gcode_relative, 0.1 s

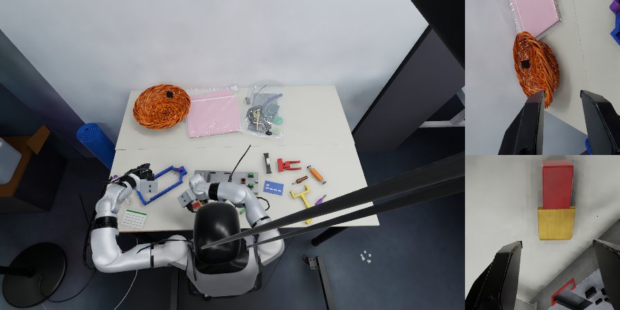R 252 96 41, -1 0 -100, 85 52 0, 49. L 313 275 234, 77 -31 -56, -52 21 -83, 24. Camera -104 -33 1046, 49 -1 -87, -5 -100 -2

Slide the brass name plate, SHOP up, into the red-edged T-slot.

T1 G91 G1 X0.4 Y0.0 Z-2.6 A0.0 B0.0 C0.0 S49.8
T2 G91 G1 X0.0 Y0.0 Z0.0 A0.0 B0.0 C0.0 S23.9
